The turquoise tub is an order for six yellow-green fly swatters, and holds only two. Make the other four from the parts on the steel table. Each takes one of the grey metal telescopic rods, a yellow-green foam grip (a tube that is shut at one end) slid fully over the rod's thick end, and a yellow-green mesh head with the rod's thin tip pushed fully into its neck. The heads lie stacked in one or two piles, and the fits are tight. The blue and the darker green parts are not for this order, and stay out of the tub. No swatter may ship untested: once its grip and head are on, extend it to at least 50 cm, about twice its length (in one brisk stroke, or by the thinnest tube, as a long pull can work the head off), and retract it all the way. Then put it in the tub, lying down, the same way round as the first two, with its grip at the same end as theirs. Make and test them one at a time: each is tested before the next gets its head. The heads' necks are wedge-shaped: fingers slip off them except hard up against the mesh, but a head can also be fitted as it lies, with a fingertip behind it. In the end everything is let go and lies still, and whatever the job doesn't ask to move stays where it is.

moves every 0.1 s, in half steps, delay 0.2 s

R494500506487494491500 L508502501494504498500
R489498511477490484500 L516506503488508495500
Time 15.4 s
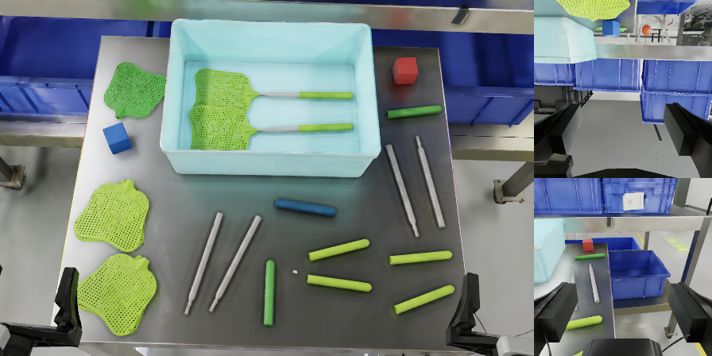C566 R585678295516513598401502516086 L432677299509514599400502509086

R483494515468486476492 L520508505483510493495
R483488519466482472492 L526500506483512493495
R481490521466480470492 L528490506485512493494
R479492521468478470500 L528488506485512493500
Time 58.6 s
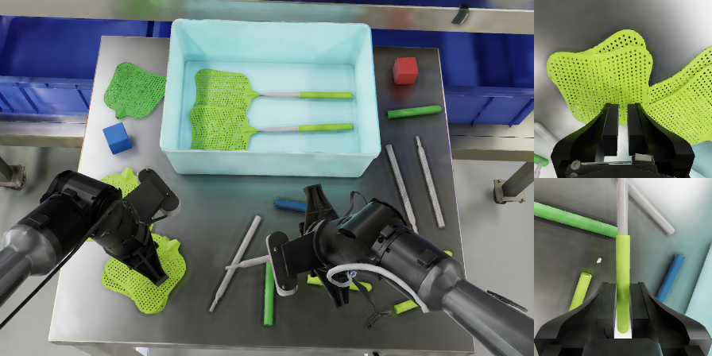C566 R521698310481595523523527406012 L461706312511599508435501576008

L516474533512498493500
L514474533512498493500
L514474531514500493500
L514472531514498493500
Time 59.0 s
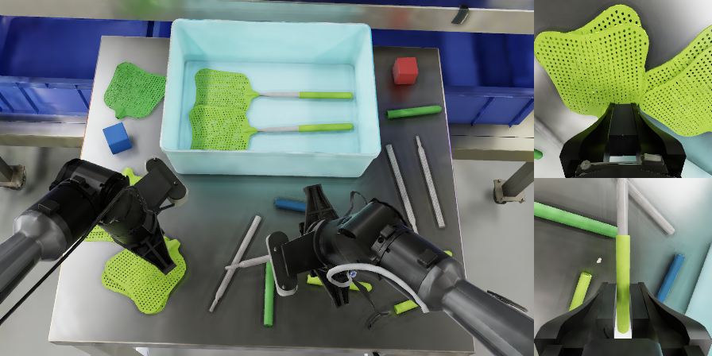C566 R521698310481595523523527406012 L464706316512599508435502576000

L516472531514498493500
L512470527512498493500
L510470523512500493500
L507470518512500493500
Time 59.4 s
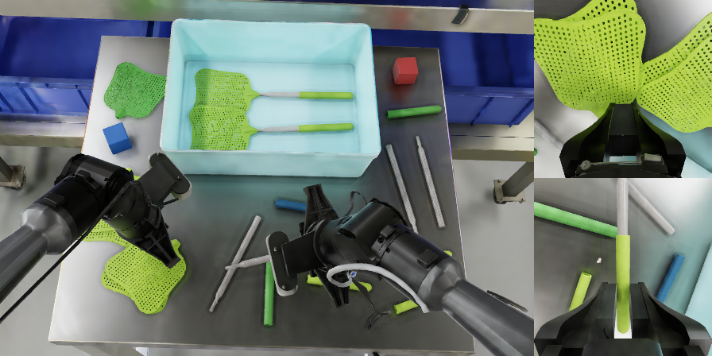C566 R521698310481595523523527406012 L465707318513599509435502576000

L507468516512500493500
L505468516512498493500
L505468516512498495500
L505470514512498495500
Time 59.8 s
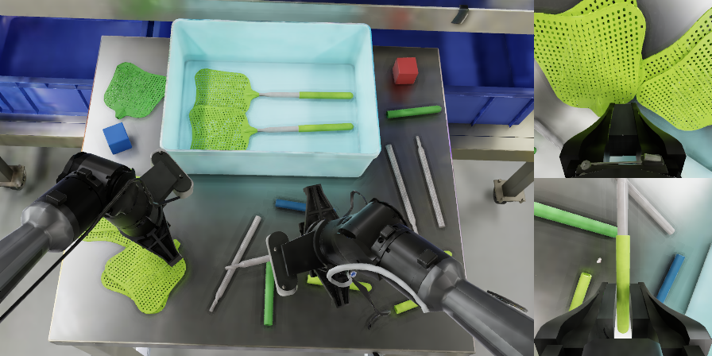C566 R521698310481595523523527406012 L465707319514599509435502576000

L505478512508500495500
L501488508
L500496504
hold
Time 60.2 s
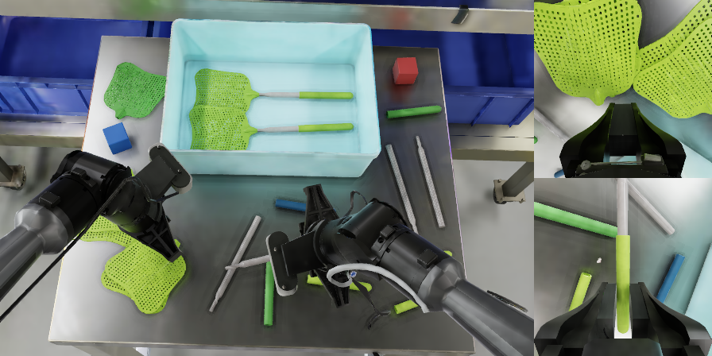C566 R521698310481595523523527406012 L466703320516598513435500576000

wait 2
L505512516500490500500
L510526529500482500500
L510538529500482500500
L503544522500486502500
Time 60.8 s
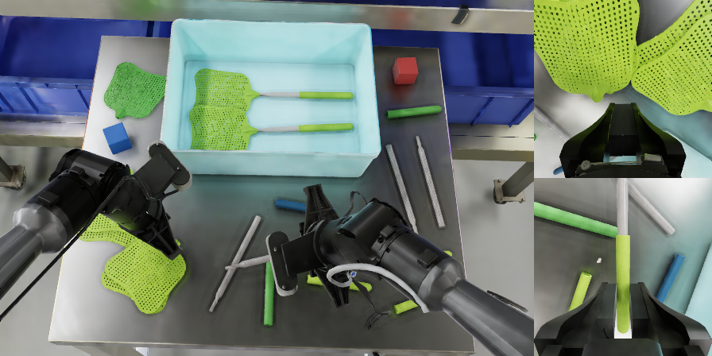C566 R521698310481595523523527406012 L467703322516598514434500575000

L504532494500494502500
L506522466
L514518447496512504500
L522510444498524504500
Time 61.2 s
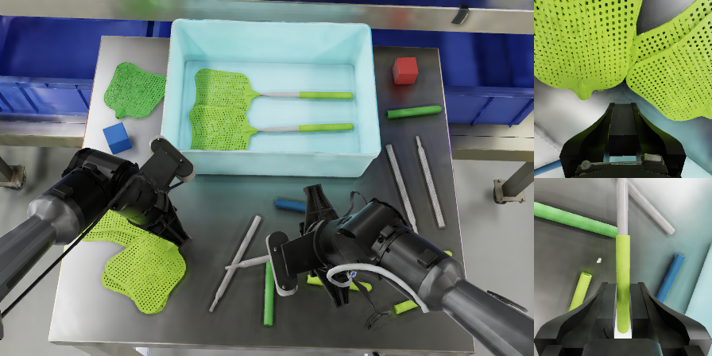C566 R521698310481595523523527406012 L468708325516597516428500569000

L525506448500536504500
L523506450500544504500
L521506448500548502500
L519508449498548502500
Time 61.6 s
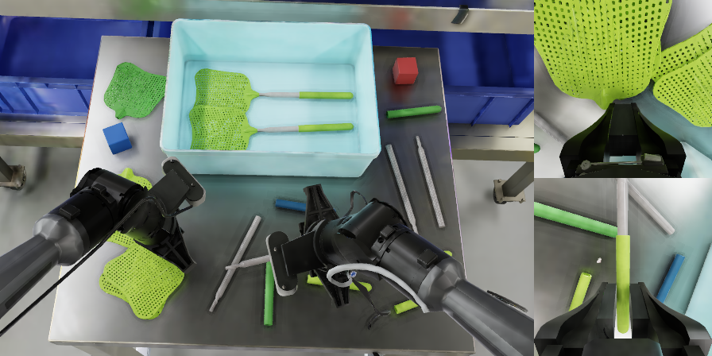C566 R521698310481595523523527406012 L471709317517598514437500577000

L516508445498548502500
L514510443498548502500
L507510455496532502500
L502510470494518502500
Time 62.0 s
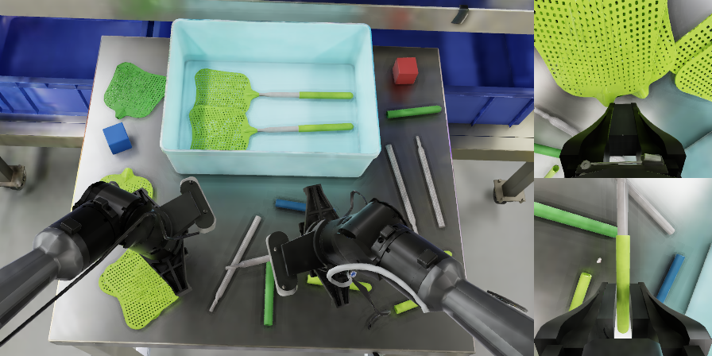C566 R521698310481595523523527406012 L474708311520597511458498591000

L501494478496506500514
L501478478496504496507
L482474465499504486517
L463476454503504478512
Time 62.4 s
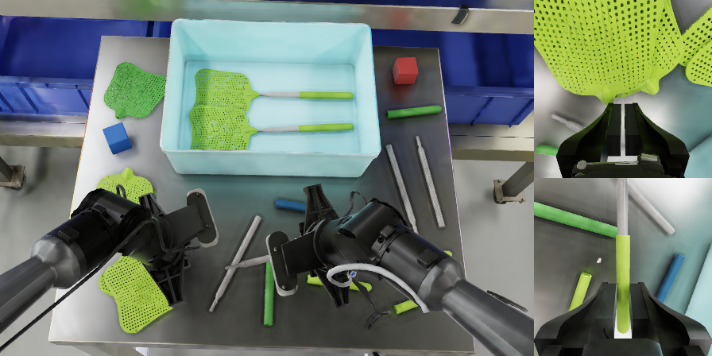C566 R521698310481595523523527406012 L475707309522597510468497595006

L463490460501502482509
L468496466501500482518
L472496472501500482517
L472496472501500480509
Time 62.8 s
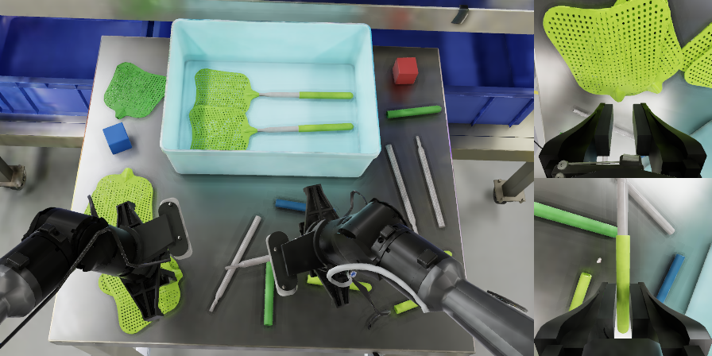C566 R521698310481595523523527406012 L471702303532594513469498595024

L480500475501500484500
R492500501500498498490 L486506477497502488510
R486500501 L490512477493502490510
R484500503500496498490 L493514478493502490505
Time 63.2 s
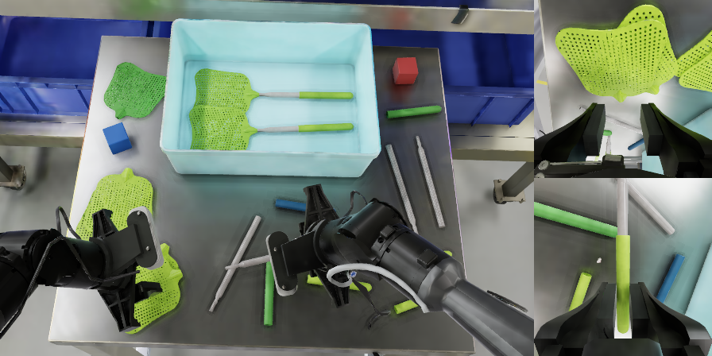C566 R521698310481595523522527406012 L466699301541589518469496595038

R484500499500496496490 L496514476491500491500
R486500499500494496490 L498514474489500491500
R488498499500496496490 L498514474489500491500
R492498497 L500516474487502493500
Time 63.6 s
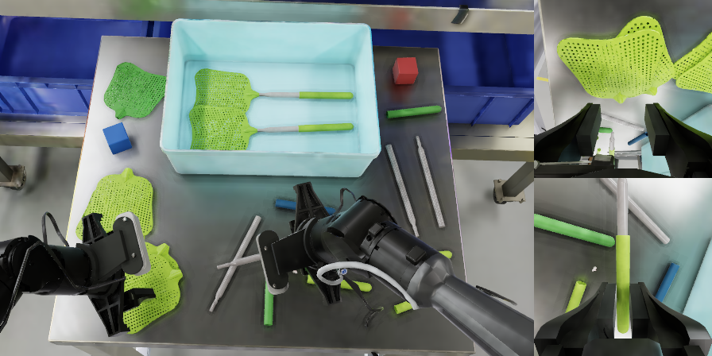C566 R517698311481595524525528407012 L463699300545587521469494595046

R498500496 L504514476488502495500
R502500496 L506514478488502495500
R506500498 L509514479486500495500
R506500496 L509516479486500495500
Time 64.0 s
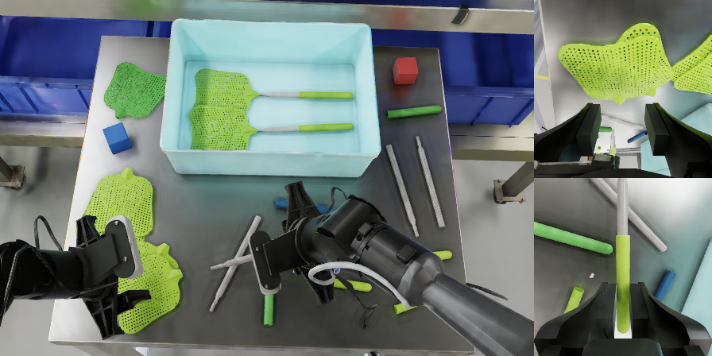C566 R515698311481595524526528408012 L462699300546586522469493595046

R506500496 L509514479486500495500
R506500496 L507514482488500497500
R504500496 L505510488490500499500
L504508494494500498500
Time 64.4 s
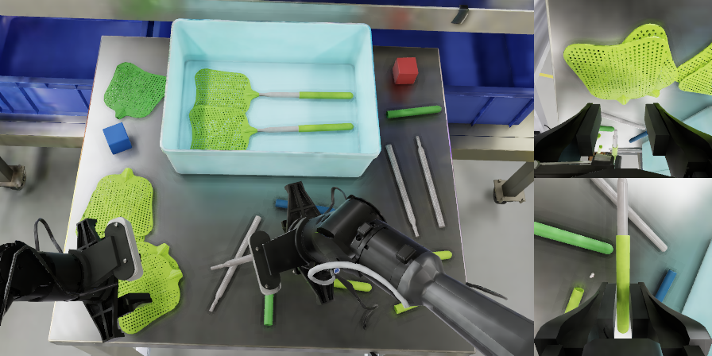C566 R516698311481595524526528408012 L463699299547586520469495595046

L502504498
hold
hold
hold
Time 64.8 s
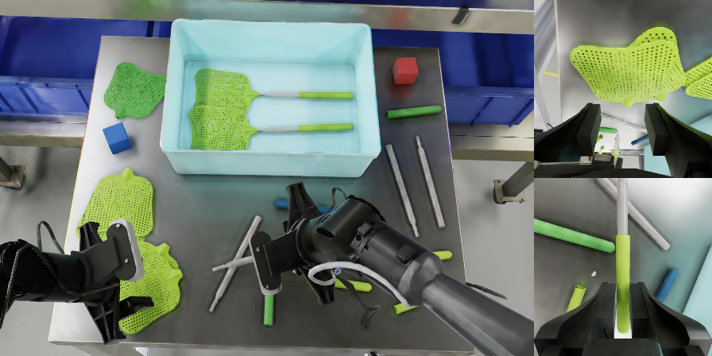C566 R516698311482596523526527407012 L463701298548586517469499595046

hold
L494518502500490502500
L490536505500480502500
L488542503498482502500
L490534503500488502500
R489506509494494500490 L491528493498498504500
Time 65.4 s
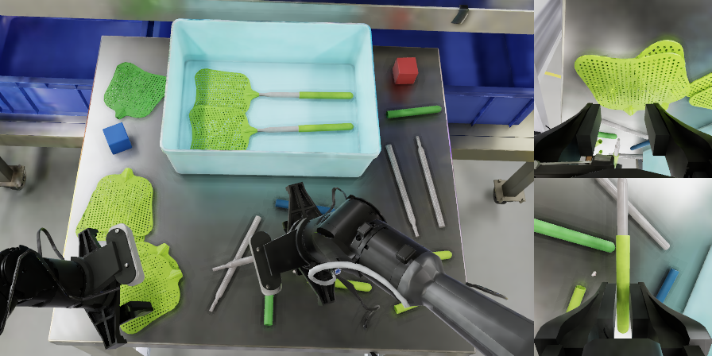C566 R516698311482596523526527407012 L462705296546587517463501593046

R475514518490488499490 L489528485496502506500
R465520522486484499490 L487530483494502506500
R467524520486484499490 L484534477491502509500
R473522516486488499490 L484536473489504509500
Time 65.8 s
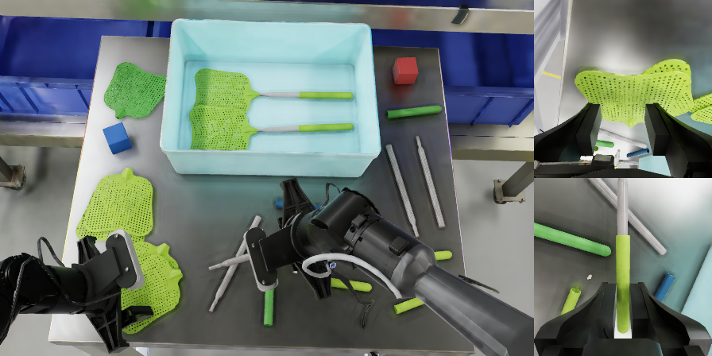C566 R513699313482596519531524408012 L462707295546587517462502593046

R483516511490492499490 L484536471489502509500
R486512507490494501490 L482538469489504511500
R488510507490494501490 L482542465487504511500
R486510507490494501490 L479544463487504511500
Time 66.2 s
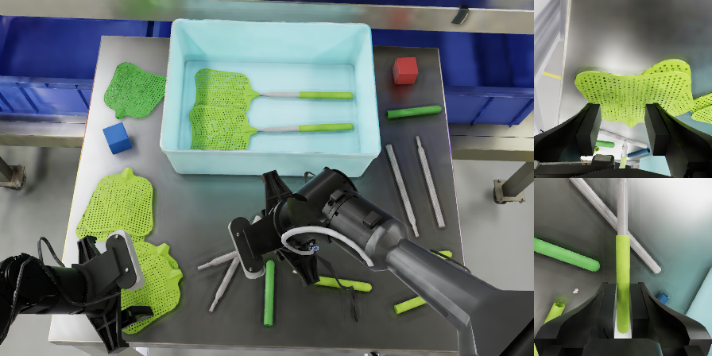C566 R509702315482597514536520409012 L462707295546587517463501593046

R486510507492494501490 L477548459485504511500
R488510505492494501490 L477550455483504513500
R490508503492494501490 L477552453483504513500
R494504500492496503490 L477552453483504513500
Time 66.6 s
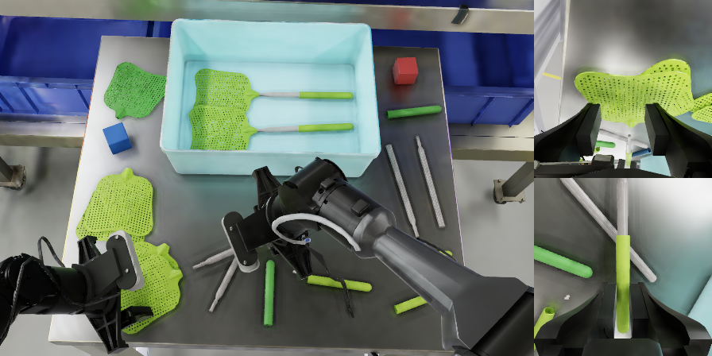C566 R507703317482598510539517410012 L462707295546587517463501593046

R498500498494498502490 L477550455483504511500
L477550455483504511500
R502498496 L477550455483504511500
L479552453483504511500
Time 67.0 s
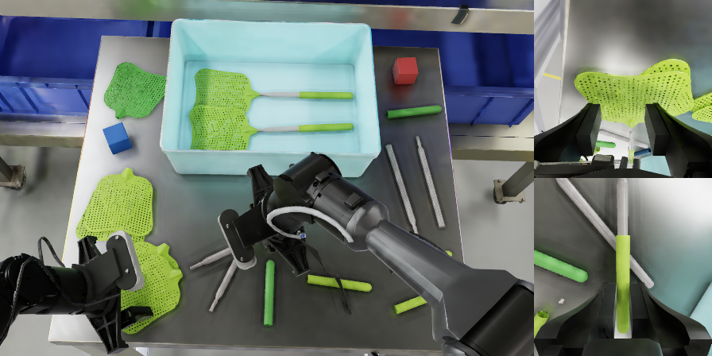C566 R506704318482598508541515410012 L462707295546587517464501593046

L479550453483502511500
L479550453481502511500
L479552455481502511500
L477550455481502511500
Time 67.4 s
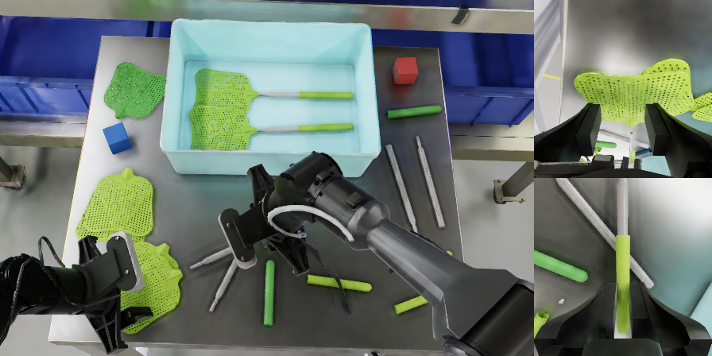C566 R506704317481598507541515410012 L462707295546587517465500594046

L477550455481502511500
L479550453481502511500
R494500498 L479552455481502511500
R490502495 L479550455481502511500
R485504493500502500490 L479550453481502511500
R483506489 L479550453481502511500
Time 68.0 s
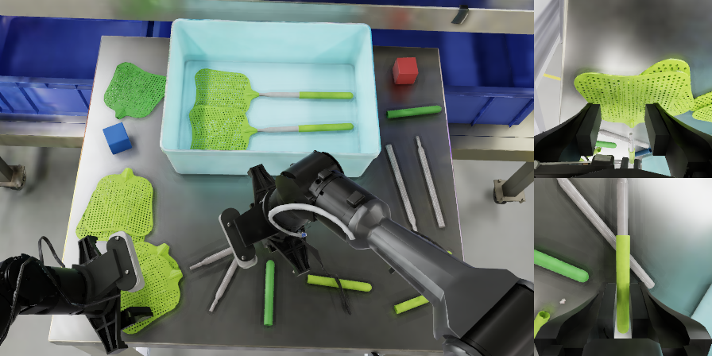C566 R506704317481598507541515410012 L462707295546587517465500594046

R485506491 L477550455481502511500
R491504493 L477550455481502511500
R494504496 L479550455481502511500
R496502498 L479552455481502511500
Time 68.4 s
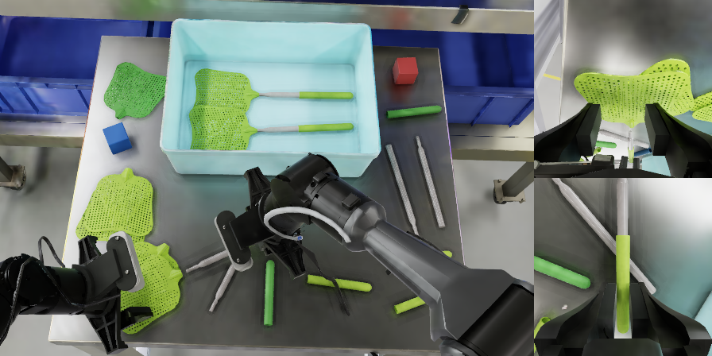C566 R504704316481598506541514410012 L462707295546587517465500594046

R496502498 L479550455481502511500
R496502498 L479550453481502511500
R498502498 L479550453481502511500
L479550455481502511500
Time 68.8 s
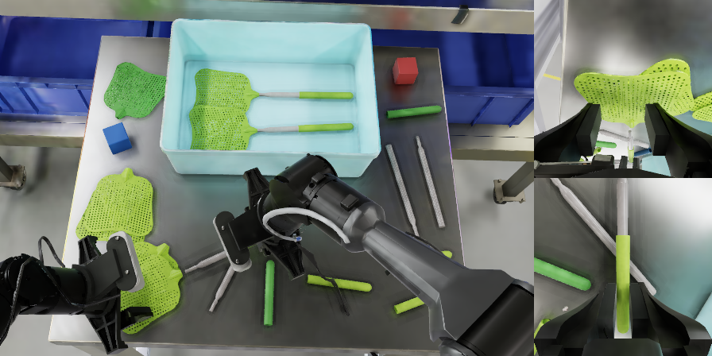C566 R504704316481598506540514409012 L462707295546587517465500594046

L477550455481502511500
L477550455481502511500
L479550455481502511500
L479550455483502511500
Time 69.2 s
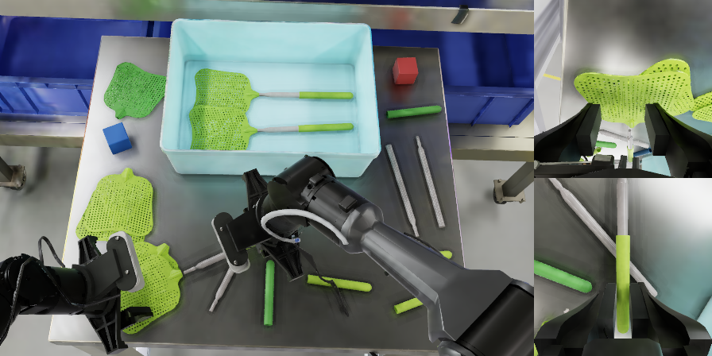C566 R504705316481598506540514409012 L462707295546587517465500594046

R498502502 L479550455481502511500
R498504502 L479552453481502511500
R498504502 L479550455481502511500
L477550455481502511500
L477550455481502511500
L479550453481502511500
L479550455481502511500
L479550455481502511500
L479550455481502511500
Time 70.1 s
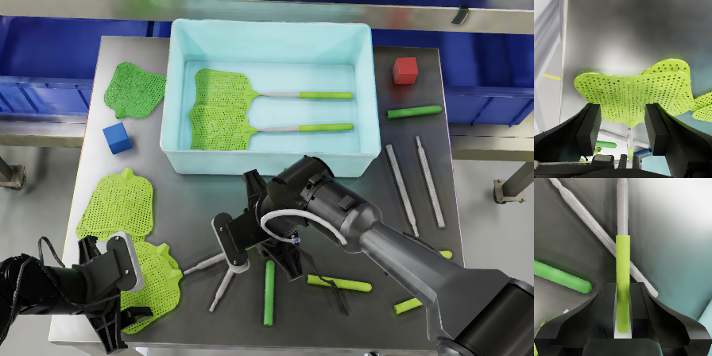C566 R504705316481598506540513409012 L462707295546587517465500594046

L479550455481502511500
L477550455481502511500
R496500498 L479550455481502511500
R494500496 L479550455481502511500
R490502497 L479550455481502511500
R490500497 L479550455481502511500
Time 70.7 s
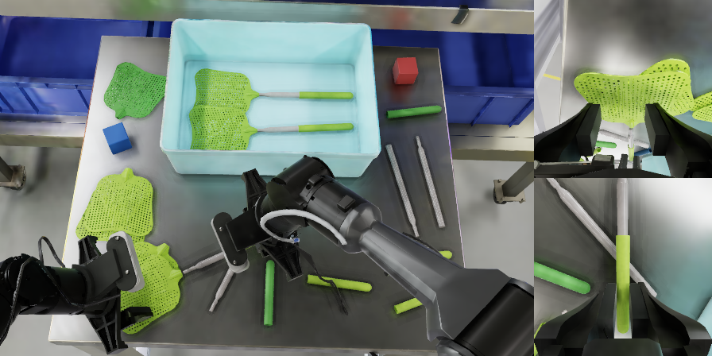C566 R503705316481598506540514410012 L462707295546587517465500594046

R492498499 L479550455481502511500
R492496501 L477550455481502511500
R492496501 L477550455481502511500
R494496498 L479550455481502511500
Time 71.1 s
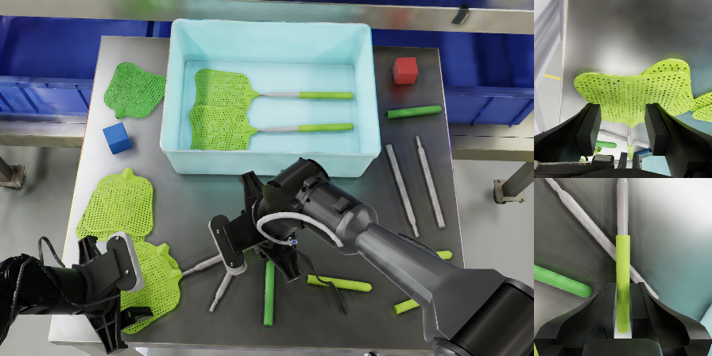C566 R503706315482598506541513410012 L462707295546587517465500594046

R494496498 L479550455483502511500
R494496498 L479550455483502511500
R494496498 L479552455481502511500
R496496498 L477550455481502511500
L477550455481502511500
L479550453481502511500
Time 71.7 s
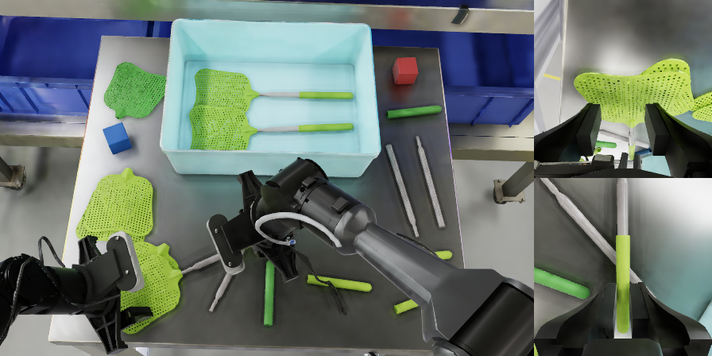C566 R502706316482598507540514409012 L462707295546587517465500594046

R494498496 L479550455483502511500
R487498493498500502490 L479550455483500511500
R483496491 L481548455483500509500
R481496489498500504490 L481548455483500509500
R479494485498502506490 L481548455483500509500
R475492484499502508490 L483546455483500509500
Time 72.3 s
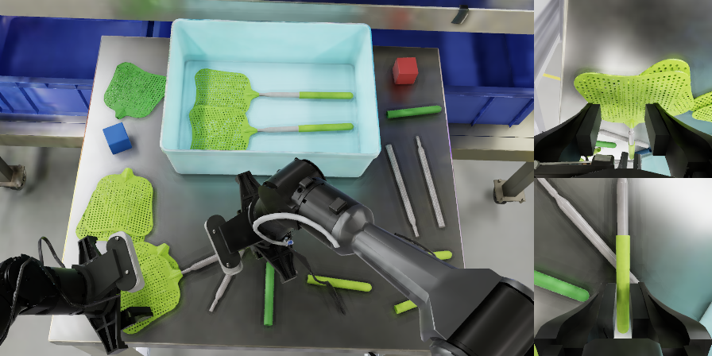C566 R501706315482598507540514410012 L462708295546587518464500593046

R469492482497500508490 L483546457483498509500
R465492480497500510490 L483546457482498507500
R460490479497500510490 L485544457484498507500
R456490477497500512490 L485544457484498507500
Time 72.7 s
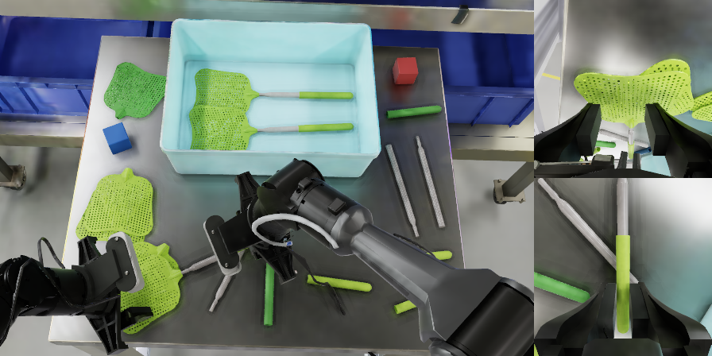C566 R501706315482598507540514409012 L462708295546587518464500593046

R452488473497500514490 L485544457482498507500
R448488471497498514490 L485542459482500507500
R450488473497498514490 L485542459484500507500
R446486472497498516490 L485542459484500507500
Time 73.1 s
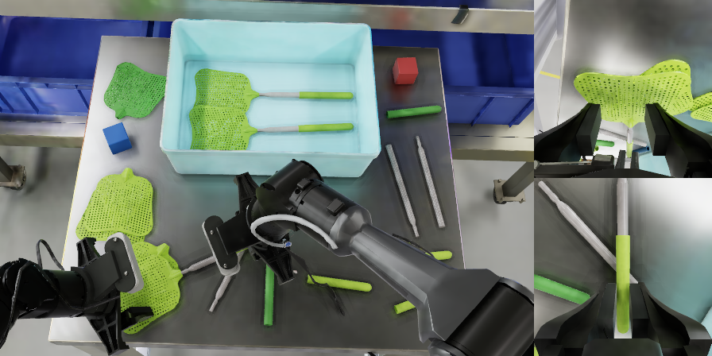C566 R501706315482598506539513409012 L462708295547586520462499593046

R442486470497498516490 L487540459484498507500
R444484472497498516490 L487540461484500507500
R446484474497498516490 L487542461482500507500
R448484475497498516490 L487542461482500507500
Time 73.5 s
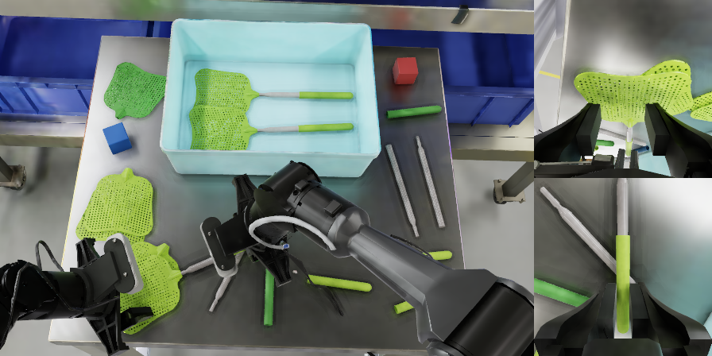C566 R500706314481598506539513409012 L462707295547586520462499592046

R448484475497498516490 L487540461484500507500
R448484475497498516490 L487540461484500507500
R448482475497498516490 L487542461482500507500
R450482477499498516490 L487542461482500507500
R450482477499498516490 L487540461482500507500
R450482477499498516490 L487540461482500507500
R450482475499498516490 L487540461482500507500
R450482475499498516490 L487540461482500507500
R450482477499498516490 L487542461482500507500
R450484475499498516490 L487540461482500507500
R465486484501498510490 L485544459483502509500
R479490491502498506490 L483546455483504509500
R492494499502498502490 L481546453483504511500
R504498506504498496490 L479548451483506513500
R534496506504502498490 L479548451483506511500
R563494506502508498490 L479548451483504511500
R587492506502512498490 L479548451483504511500
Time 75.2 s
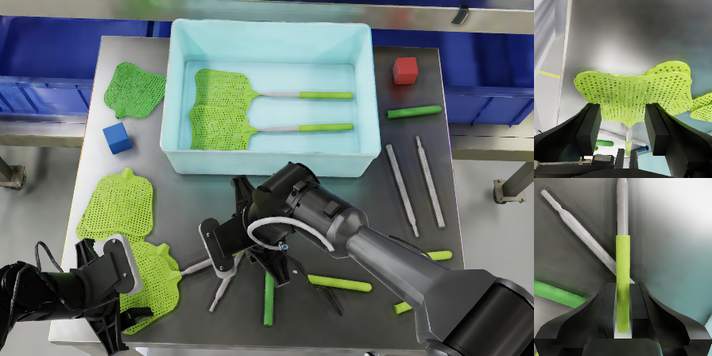C566 R499706314481598506539513409012 L462708295547586521462499592046

R607488511500512496490 L479548451481504511500
R613488512500510496490 L479548451481504511500
R613488512500508496490 L481548451481504511500
R585490506 L481548451481504511500
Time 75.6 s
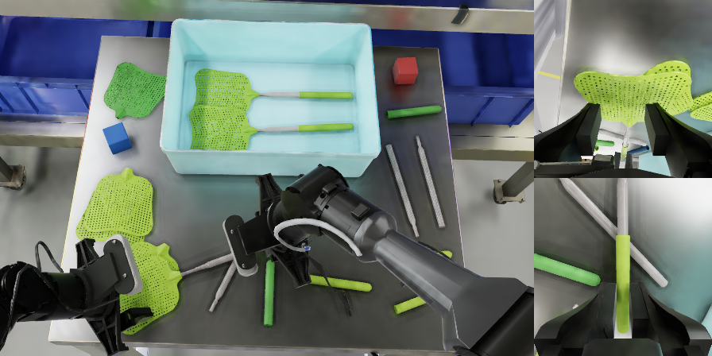C566 R509705315481598508533515407012 L462708295547586521462498593046

R585490506 L479548451481504511500
R591492506500502496490 L479548451481504511500
R603492507500504496490 L479548451481504511500
R582494502 L481548451481504511500
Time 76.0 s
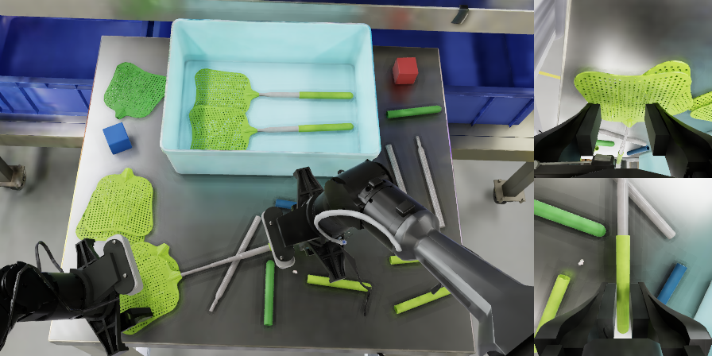C566 R523703317481598510529515405012 L462708295547586521462498593046

R584496500498504496490 L481548451481504511500
R592498500496504496490 L479548451481504511500
R606498501494504496490 L479548451481504511500
R584500498494504496490 L479548451481504511500
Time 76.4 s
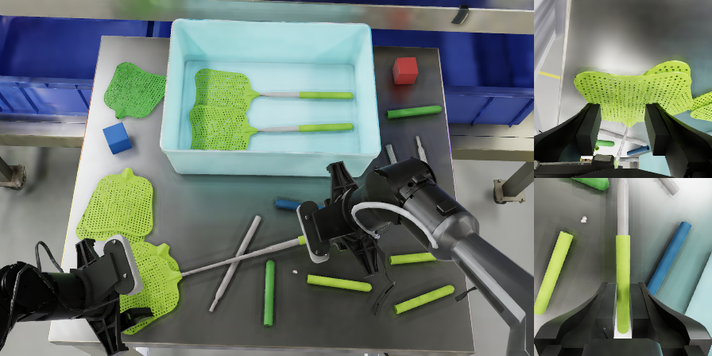C566 R533702318481597512527517405012 L462708295547586521462498593046

R586500494494504494490 L481548451481504511500
R592500494494504494490 L481548451481504511500
R600500493494504496490 L479548451481504511500
R584502492492504497490 L479548451481504511500
